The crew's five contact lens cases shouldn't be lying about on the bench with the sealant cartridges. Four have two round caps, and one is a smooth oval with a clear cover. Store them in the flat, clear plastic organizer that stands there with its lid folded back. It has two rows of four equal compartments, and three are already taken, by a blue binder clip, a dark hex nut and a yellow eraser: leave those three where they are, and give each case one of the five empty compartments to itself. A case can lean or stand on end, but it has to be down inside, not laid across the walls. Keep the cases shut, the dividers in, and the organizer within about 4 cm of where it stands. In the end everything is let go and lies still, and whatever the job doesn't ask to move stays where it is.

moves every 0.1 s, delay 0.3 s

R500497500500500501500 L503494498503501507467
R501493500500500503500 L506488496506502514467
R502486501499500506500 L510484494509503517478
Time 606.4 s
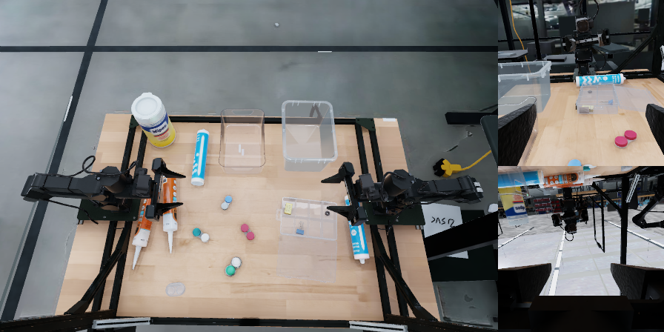C567 R560710319400493494507489401080 L455714324600500499499505400080

R502480501499500509500 L512486494509504517500
R504474501499501512500 L516488494508504517500
R506472501499500513500 L519489494508505517500
R508470501499500514500 L521492492508505517500
R510468501498500515500 L523495492509505517500
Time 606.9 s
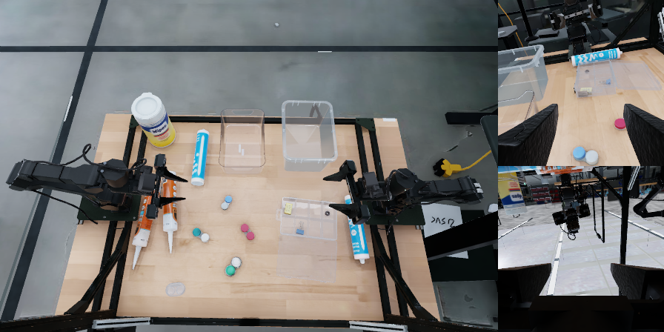C567 R560704319402484494508489401080 L459708322597525497492516402047

R512469501498500515500 L525499491509506517500
R512471503498501514500 L527500492508506516500
R512476502499501512500 L528504490508507516500
R511479501499500511500 L528507489508507517500
R508486502500500507500 L529511489507507517500
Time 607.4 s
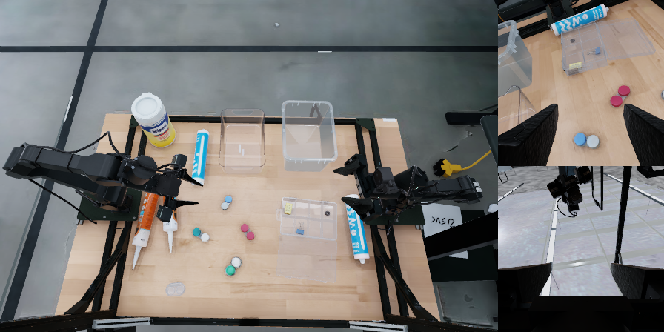C567 R565689320409460495510488401080 L470706318584554494477525406047

R506490502500500505500 L530514489507507517500
R502496500 L529517488507508516500
R501498499 L528520488507508516500
L517514493504505510500
L515516493504505509500
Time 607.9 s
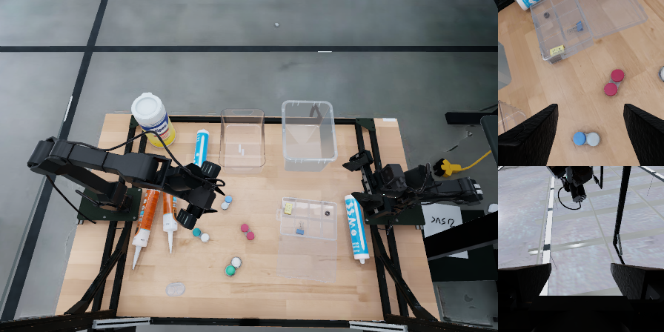C567 R568681321415448496511489401080 L483710313566575493460527413047

L520521490505507512500
L517518492504505510500
L514519492504505510500
L515525490504506512500
L514523491503506510500
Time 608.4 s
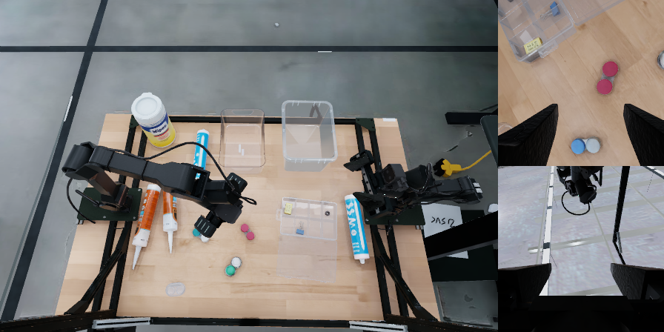C567 R569681320415447496512489401080 L495721307545589494443524422047

L512524493503506510500
L512528491504506511500
L510528492504506511500
L509528492503506510500
L507529493503506510500
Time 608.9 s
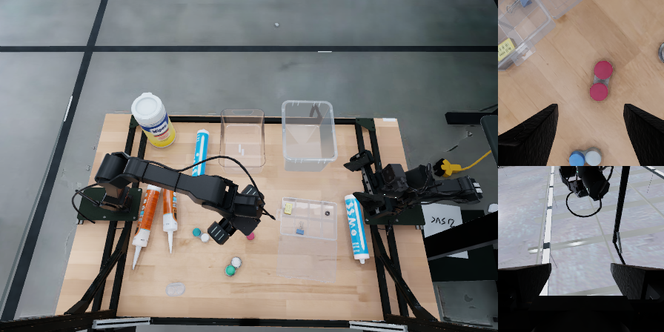C567 R569681320415447496512489401080 L501731304530595496433518428047

L506527494503505509500
L503519495502504507500
L502514497501503505500
L501513497501503505500
L501513497501502504500
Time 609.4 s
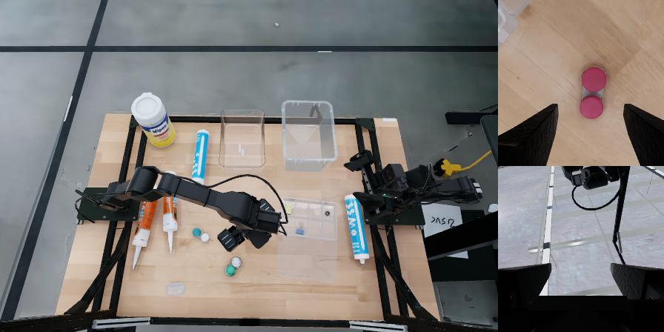C567 R569681320415447496512489401080 L505746300511599499423508436047

L501510497501502503500
L501507499
L500506499500501502500
L500506499500501502500
L500505499501501502500
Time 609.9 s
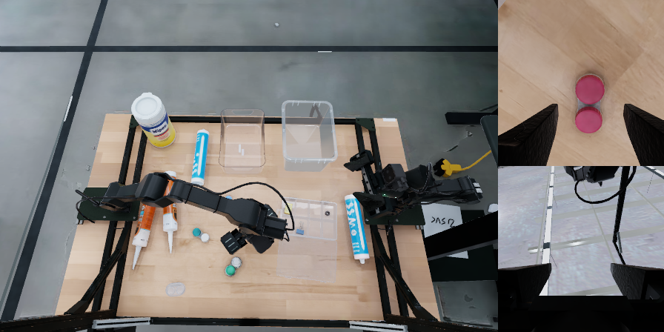C567 R569681320415447496512489401080 L505753298504600501421503439047

L499505499501501502500
L500505499500501502500
L500503500
hold
hold
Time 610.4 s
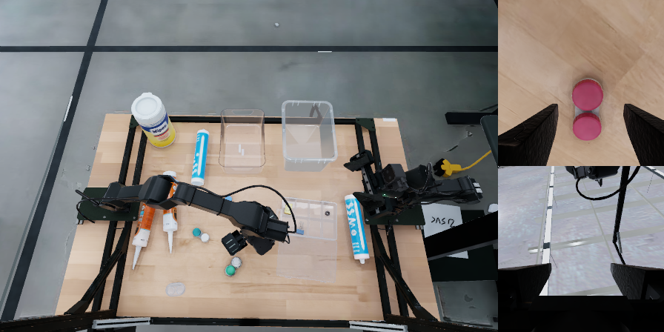C567 R569681320415447496512489401080 L505755298501600501420501440047

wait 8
L501508501
L501516501
L500518501
L500515501
L500510500
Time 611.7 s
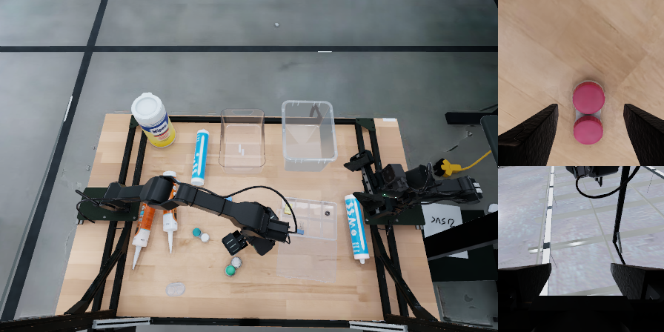C567 R569681320415447496512489401080 L506757298500600501419501441047

L500507500
L499504500501500500460
L499502499501500500460
L499501500500500500466
L500500501500500500473
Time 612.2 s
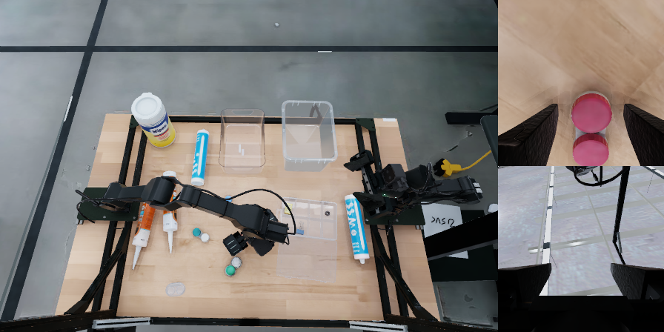C567 R569681320415447496512489401080 L506763298500600501419501441041

L500501501500500501473
L500501501500500501473
L501492500500499499490
L502483500499498498490
L508474499496496492490
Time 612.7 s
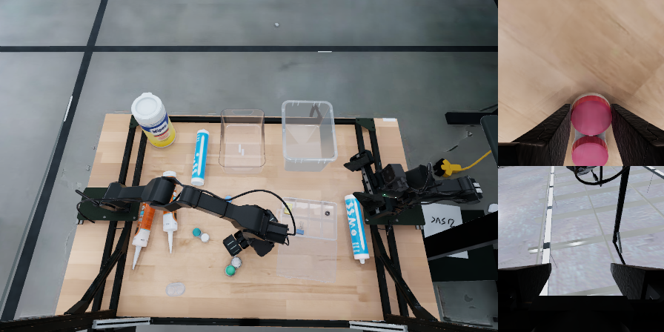C567 R569681320415447496512489401080 L506763298500600501419501441028

L512470500492493487490
L519470501491491485490
L523473502491490485490
L526477501491491486490
L528479501491491486490
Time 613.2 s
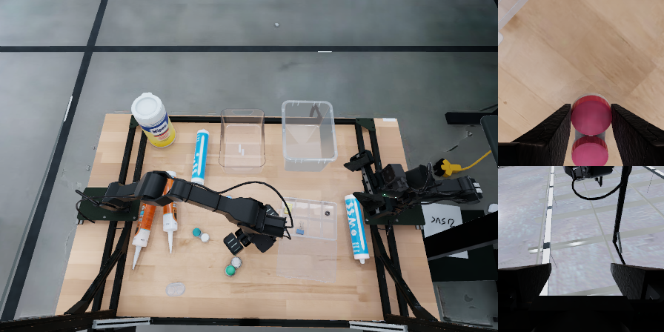C567 R569681320415447496512489401080 L508755298510599497423505437028

L531482501491491485490
L531484502491490485490
L532486502491491485490
L533487502491491485490
L534489502491491485490
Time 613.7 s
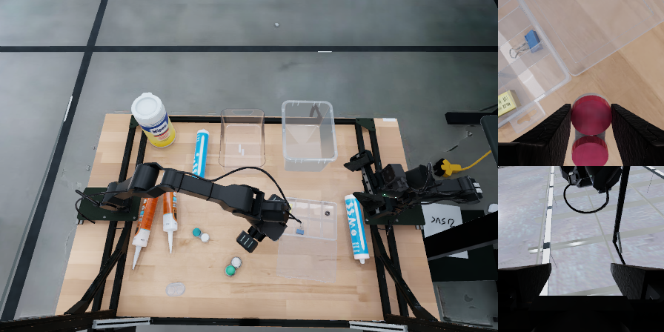C567 R569681320415447496512489401080 L524743299539591485439513422028

L534491502491491486490
L534493503491491486490
L534492502491491485490
L534494502491491485490
L535495504491490486490
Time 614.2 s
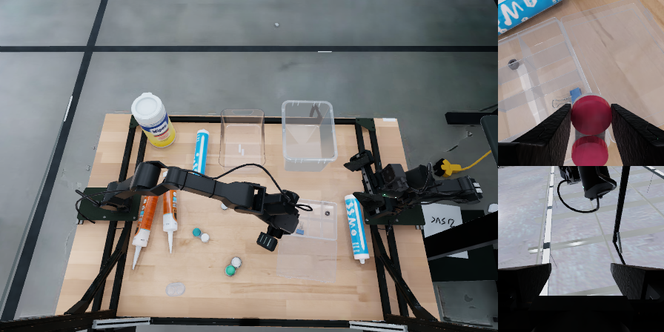C567 R569681320415447496512489401080 L540739300563575481456514411028

L535496502491491486490
L535496503491491485490
L522498502495495491490
L518500502496495493490
L521497501495494491490
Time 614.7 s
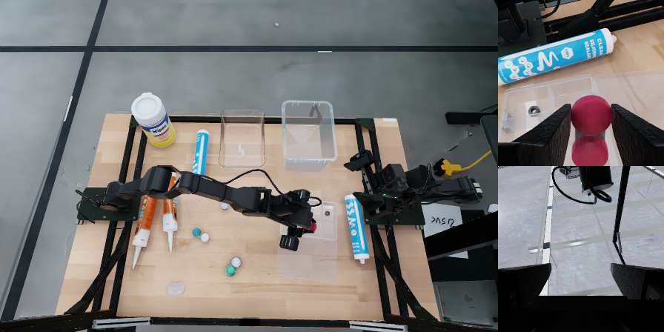C567 R569681320415447496512489401080 L558737301583553483475509404028

L522500501495495490490
L513501502497497495490
L510501501498498497490
L510502500498498497490
L510503500498498497490
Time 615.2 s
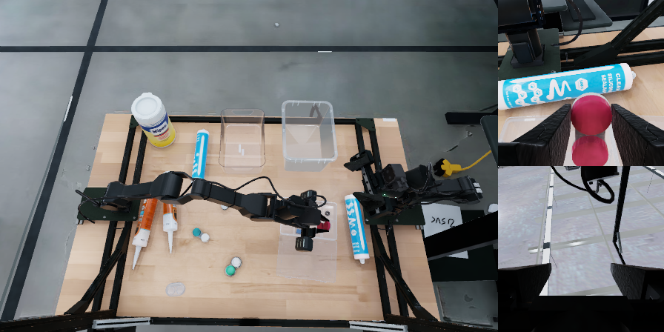C567 R569681320415447496512489401080 L568737302591539488485503401028

L508502501
L507501501499499498490
L506501501
L505502500
L506501501499499499490
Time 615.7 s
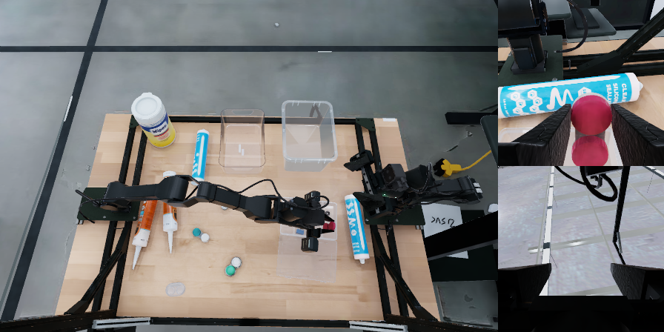C567 R569681320415447496512489401080 L572738302593535489488502401028

L505502501
L504503502499499499490
L502501499
hold
hold
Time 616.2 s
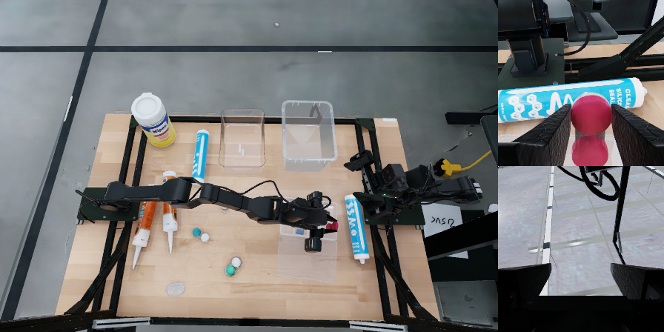C567 R569681320415447496512489401080 L575739302594533490489501401028

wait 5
L500510501
L500520501
L500526500
L500527501
L500518500
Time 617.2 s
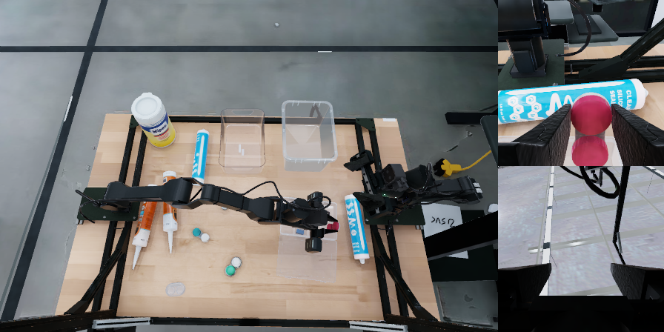C567 R569681320415447496512489401080 L576739302594531490490500401028

L500513500
L500507500500500500514
L500503500500500500511
L500501501500500500509
hold
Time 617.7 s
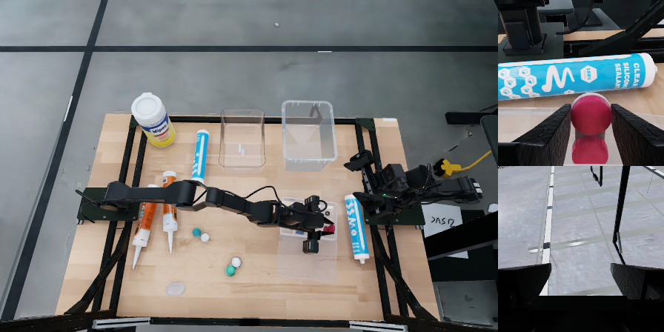C567 R569681320415447496512489401080 L575750302594532490490500401028

hold
hold
L494495500
L489487500501501502500
L478484499502502506500
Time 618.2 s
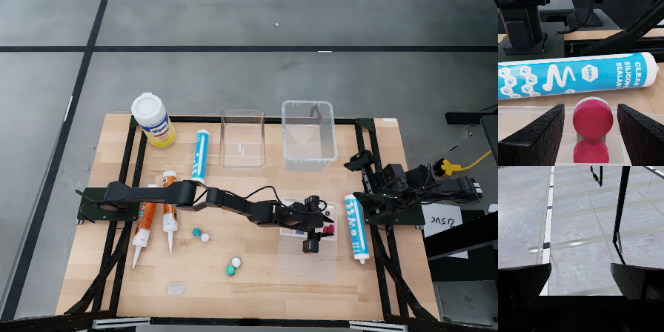C567 R569681320415447496512489401080 L576751303594531491490500401038

L470483498503503510500
L474489499503503509500
L473494499504503509510
L467496498504503511510
L462495497504504512507
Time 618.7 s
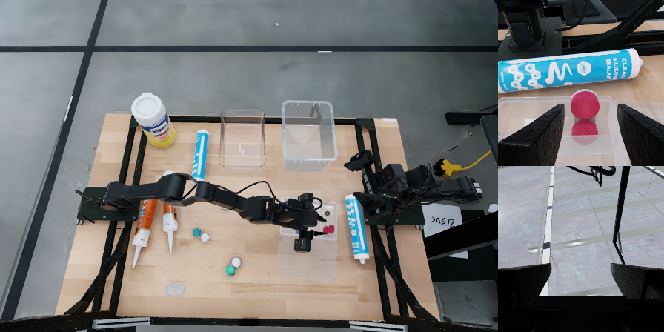C567 R569681320415447496512489401080 L566744302591540489487501401038

L477497499502502507500
L477499498503502507500
L469500498504503510500
L462499498504504512500
L476500498502503508500
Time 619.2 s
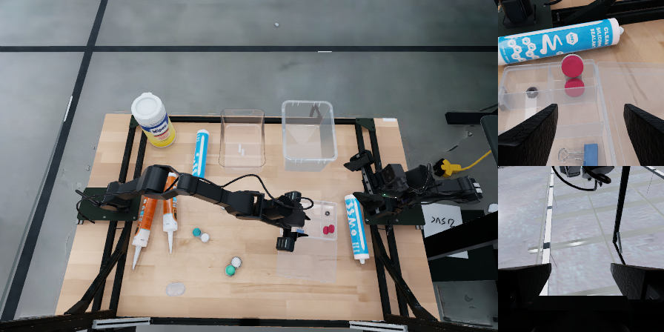C567 R569681320415447496512489401080 L552741301583555487481504402048

L477500499502502507500
L469501497504503510500
L462500497505504512500
L477501498503502508500
L477502499502502507500
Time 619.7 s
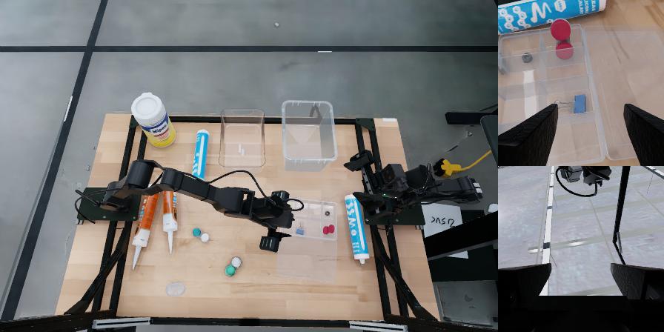C567 R569681320415447496512489401080 L537741301572568486476506403048

L469503498503503509500
L462502498504504512500
L476503499503502508500
L477503498503502507500
L469505499504503509500
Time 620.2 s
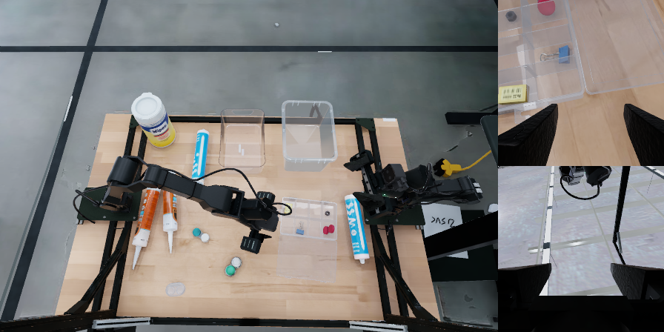C567 R569681320415447496512489401080 L522741300559580487470507405048

L462505497504504512500
L477503498502503508500
L477504499502502507500
L470505499503503509500
L462507498505503512500
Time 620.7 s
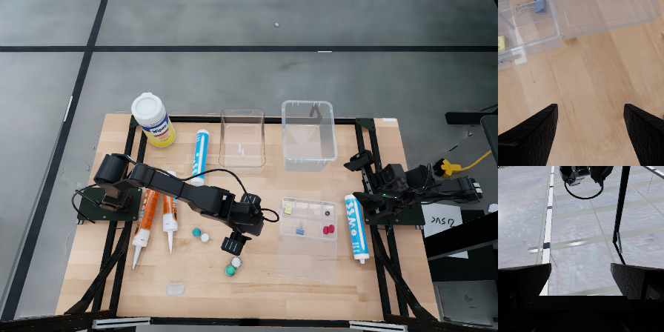C567 R569681320415447496512489401080 L507742298545589489464507407048

L477504498503502508500
L477505498502502507500
L471507498503503509500
L463510497504504512500
L477506499503503508500
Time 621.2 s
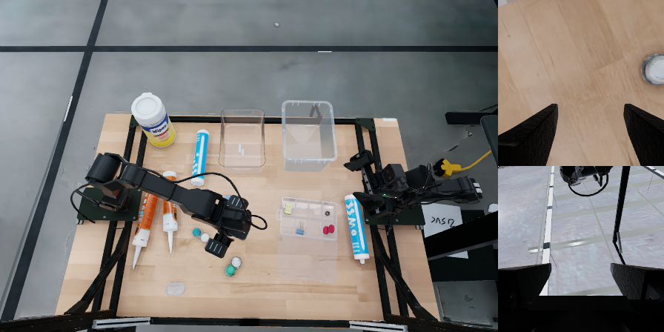C567 R569681320415447496512489401080 L494744298531595492459506409048

L478507498502502507500
L473510498503503509500
L470512498503503510500
L478509498503502508500
L485509499502502505500
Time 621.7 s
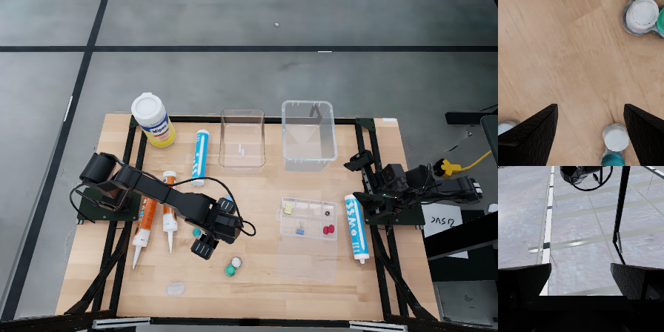C567 R569681320415447496512489401080 L480748297516599496453504412048

L489510499501501504500
L491510499501501503500
L493509499501501503500
L494507500
L495506500501501502500
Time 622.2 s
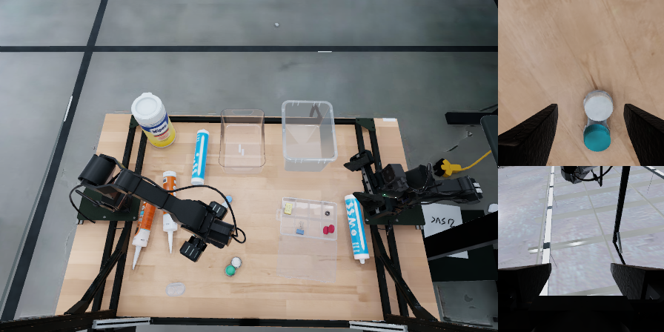C567 R569681320415447496512489401080 L470753297505600500450502413048

L495505500
L497503500
L496504500500500501500
L496504500
L498503499500500501500
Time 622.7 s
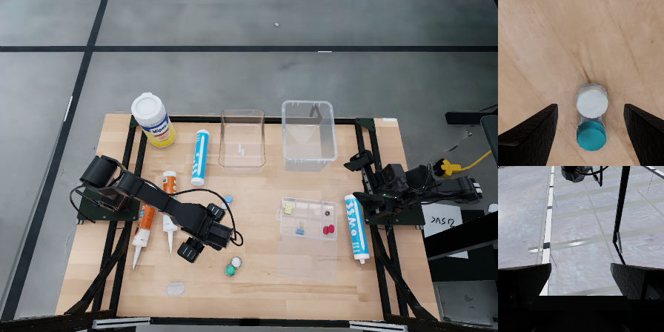C567 R569681320415447496512489401080 L468755296501600501449501414048

L499502500
hold
hold
hold
hold
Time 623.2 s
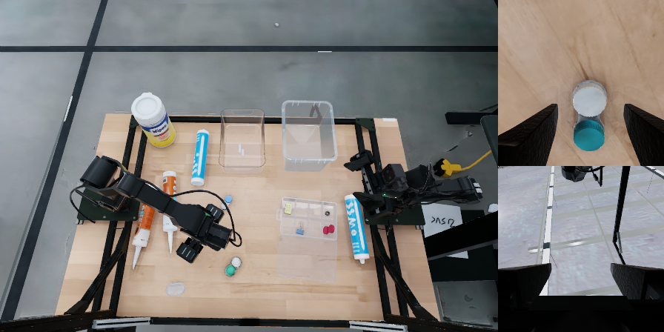C567 R569681320415447496512489401080 L466757296500600501449501414048

L500507500
L499514501
L499515501
L500512500
L501508499
L500506499
L500503500500500500460
L500501500500500500460
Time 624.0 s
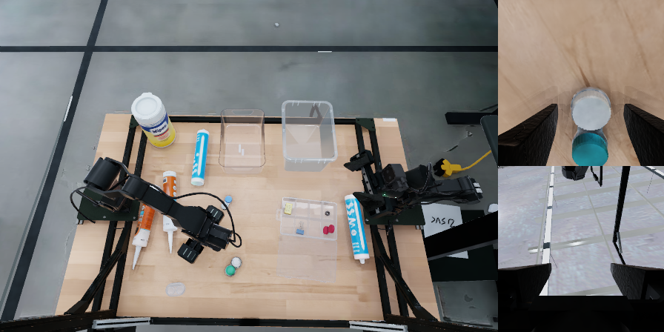C567 R569681320415447496512489401080 L466762297500600501449501414048

L500500500500500500465
L500499500500500500472
L500500500500500500472
L501499500500500500472
L502492500
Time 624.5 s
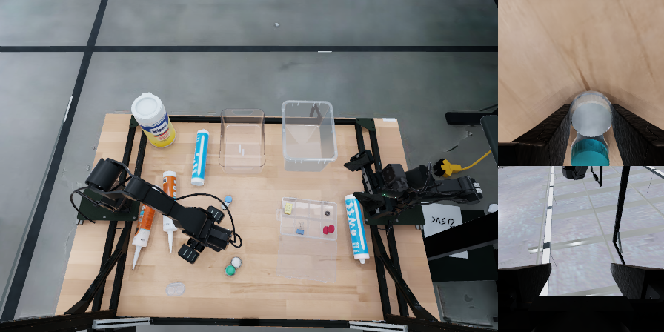C567 R569681320415447496512489401080 L466763297500600501449501414029

L503484500499500499490
L511474500498498494490
L520467501497496489490
L534465503495495485490
L542466503494495484490
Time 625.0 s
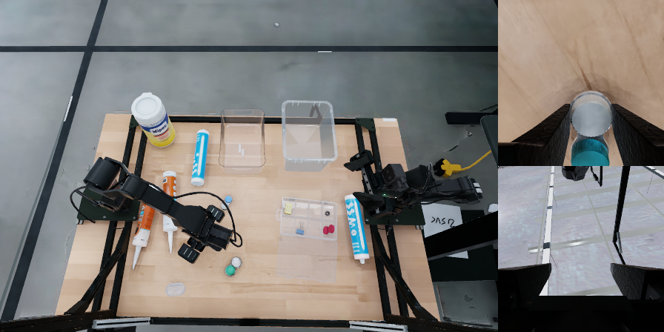C567 R569681320415447496512489401080 L467761296500600501449501414029

L542474503495495486490
L537481502496496488490
L535486502497496489490
L536487502497496489490
L536488503496496489490
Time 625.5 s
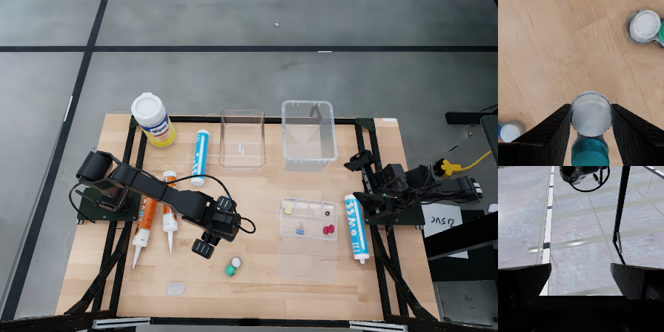C567 R569681320415447496512489401080 L485745298525597494458505409029

L536489503496496489490
L537491503496496489490
L537492502496497489490
L536492502496497490490
L537493502497496490490
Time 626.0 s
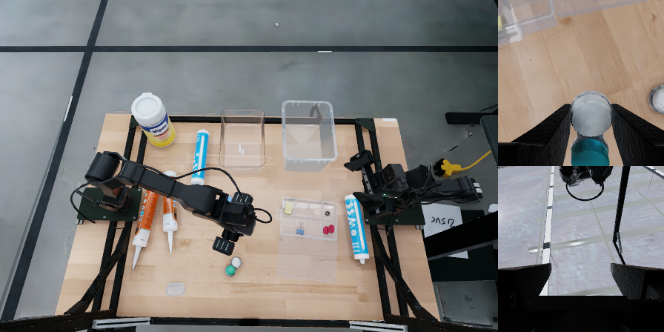C567 R569681320415447496512489401080 L501740299542590491464507407029

L537494503497496489490
L537494503496496489490
L537494503496496489490
L538496503496496489490
L537497503497496489490
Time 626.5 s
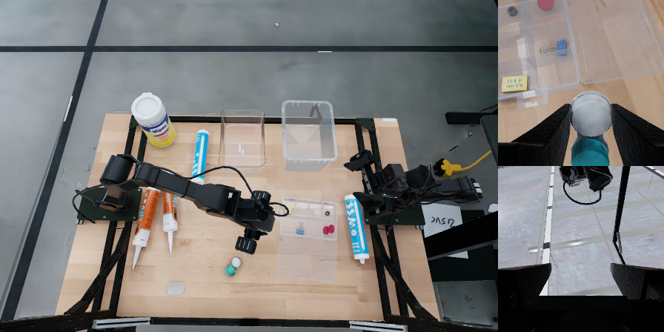C567 R569681320415447496512489401080 L521736299560579488472507404029

L537498503497496489490
L538498503496496489490
L538499503496496489490
L538499503497496489490
L535501502497497490490
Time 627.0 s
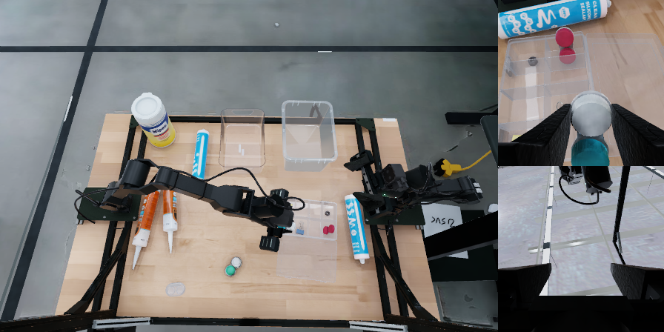C567 R569681320415447496512489401080 L540735301575566488480505402029

L530501502497497491490
L523502502497498493490
L518503502498498495490
L514505502499499497490
L511506501499499498490
